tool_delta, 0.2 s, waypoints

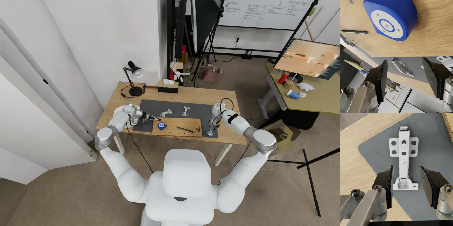R 394 1076 674, 10 99 14, -84 1 54, 33. L -80 1075 774, 80 57 17, -53 54 65, 42. Camera 1162, 2 79 62, 100 -2 0

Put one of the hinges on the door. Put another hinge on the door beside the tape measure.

R500500500500500500501 L473513508488509518492
